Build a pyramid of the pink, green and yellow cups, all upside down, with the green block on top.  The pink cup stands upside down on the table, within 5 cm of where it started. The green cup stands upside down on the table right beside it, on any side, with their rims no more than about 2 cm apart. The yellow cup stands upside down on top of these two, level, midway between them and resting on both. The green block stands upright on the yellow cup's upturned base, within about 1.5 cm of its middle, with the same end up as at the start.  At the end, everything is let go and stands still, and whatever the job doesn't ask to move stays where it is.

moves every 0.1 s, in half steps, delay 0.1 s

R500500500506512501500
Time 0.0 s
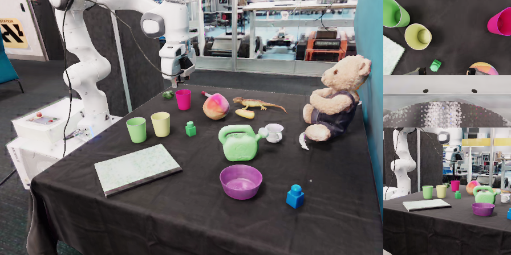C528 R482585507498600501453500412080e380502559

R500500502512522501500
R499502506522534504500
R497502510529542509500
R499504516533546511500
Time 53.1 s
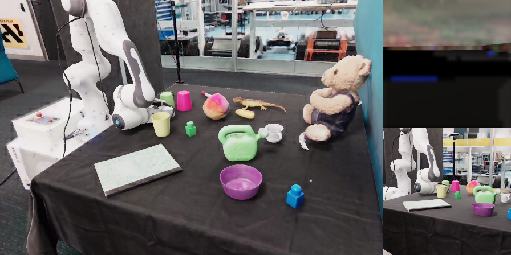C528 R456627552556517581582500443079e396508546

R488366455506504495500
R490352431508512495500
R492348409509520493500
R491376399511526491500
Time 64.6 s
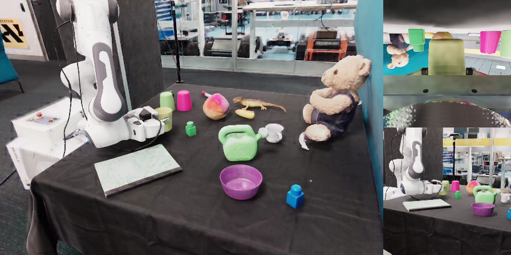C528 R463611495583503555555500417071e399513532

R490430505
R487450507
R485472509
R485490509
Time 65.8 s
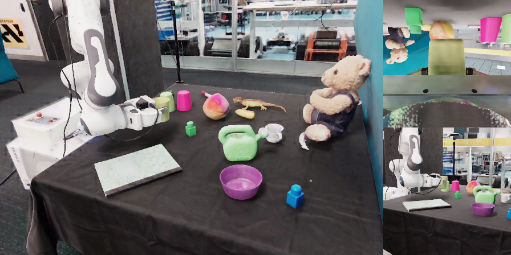C528 R462603496583504555555500417071e392509537

hold
hold
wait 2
R500498498538500523500
R500498498576502549500
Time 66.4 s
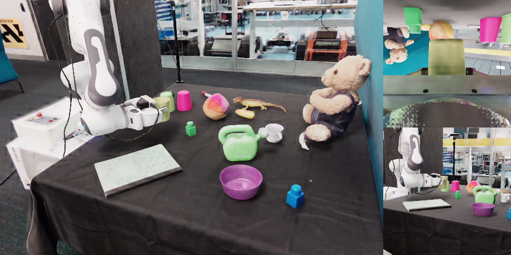C528 R462603496583504556555505417071e392509537

R500498498604504569500
R500498498618506577500
R500498498623506581500
R500498498625506581500
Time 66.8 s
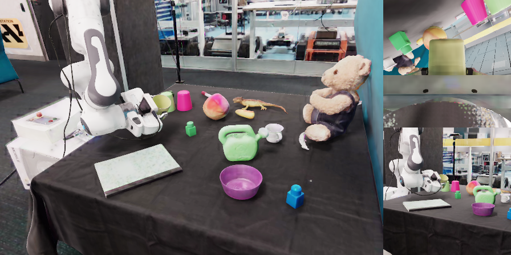C528 R461603496583504556540566436071e392509537

R502498498627508583500
R502498498627508583500
R502500498629510584500
R502500498629510586500
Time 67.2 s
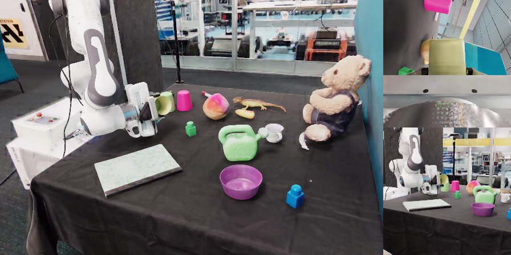C528 R461602496582504557501600491071e392509537

R502500498629510586500
R504500498629510588500
R504500498631510590500
R504502498631512590500
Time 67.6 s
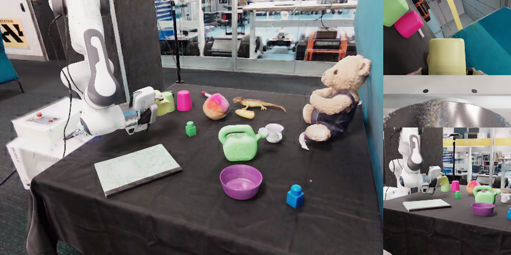C528 R461602496582503558462578550071e392509538

R510500529596496573500
R515496560562480552500
R517496564532476529500
R519494578520470520500
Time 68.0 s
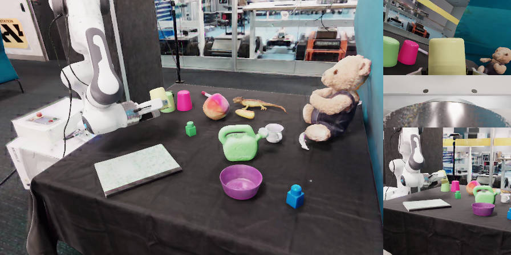C528 R463602501577505564440540569071e392508539

R519492586517466518500
R514492571513470513500
R515490576511468515500
R515488582511464515500
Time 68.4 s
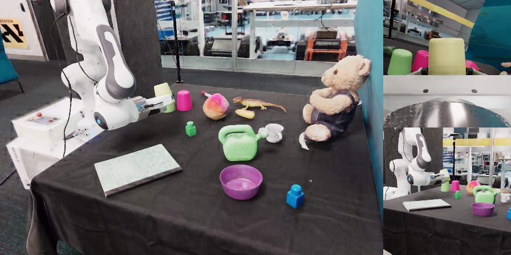C528 R465601512565506576427532560071e392508541

R512488567511470513500
R516488574509466515500
R515490578509462517500
R515492562509468515500
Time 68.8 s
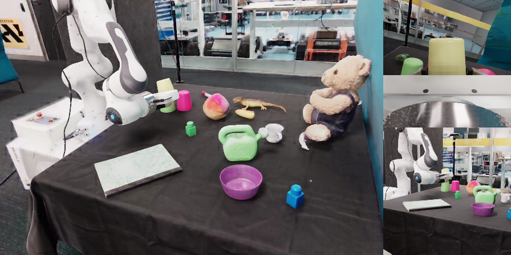C528 R466600524551507586416526548071e393507543

R516492568507466517500
R515494576506462519500
R513496559507470517500
R514496567506466519500
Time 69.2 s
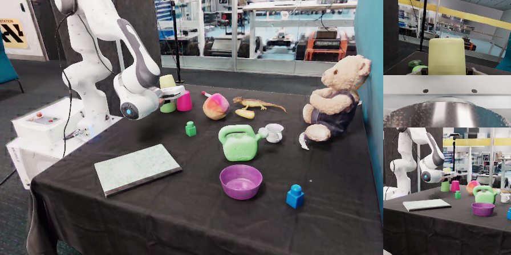C528 R468599535535509593407519533071e395507545

R514498573506462521500
R511498557505468516500
R514502565502464518500
R512506565502464520500
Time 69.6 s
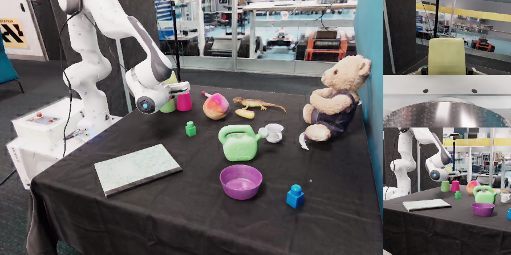C528 R469599545518511598402512517071e396507547

R511506553504470518500
R514510551505470516500
R512512543505472516500
R511512539503474516500
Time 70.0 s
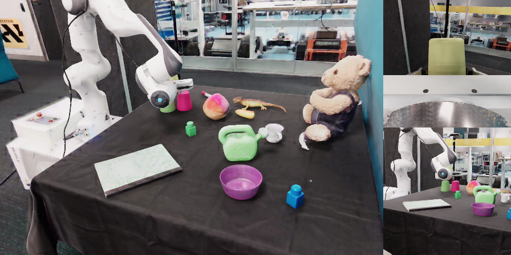C528 R469599554503512599400506502071e399508548

R511512531503480514500
R512514519503486510500
R509518509505492508500
R508520501505494506500
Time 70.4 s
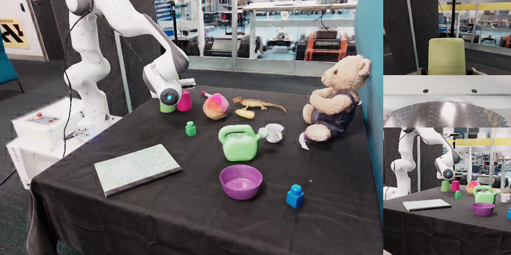C528 R469601558495513599400502495071e401509549

R508520499505496506500
R508520499506496505500
R510518501504496504500
R508518501504496502500
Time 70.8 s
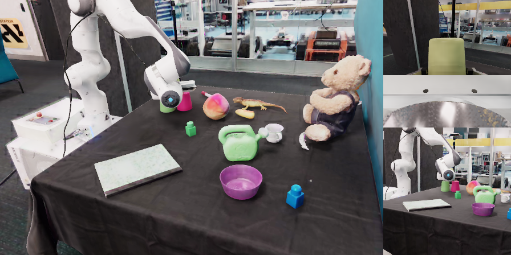C528 R469603558495513599400500495071e403509548

R508518501
R508518501
R510520501
R510518501
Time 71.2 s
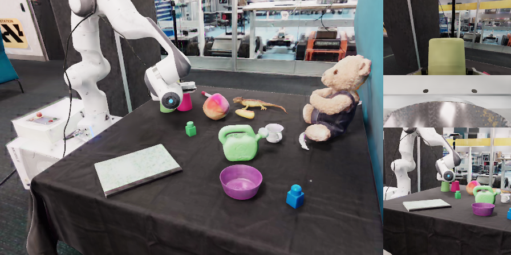C528 R469604558494512599400499495071e404510548

R510516501
R508514503
R508512503
R508510503
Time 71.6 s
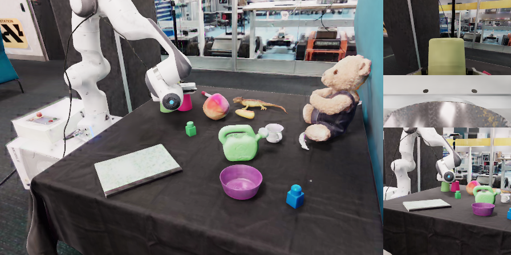C528 R470605558494512599400499494071e405511547

R506506499
R502502496
R500498496
R498494498
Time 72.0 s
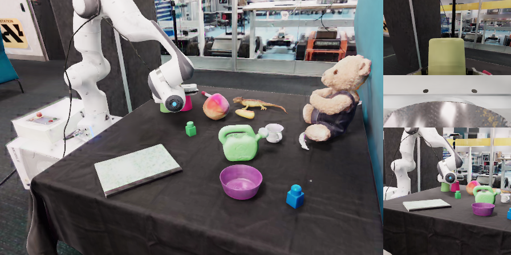C528 R471606558493511599400500493071e407512547

R498494500
R498496502
R498496502
hold
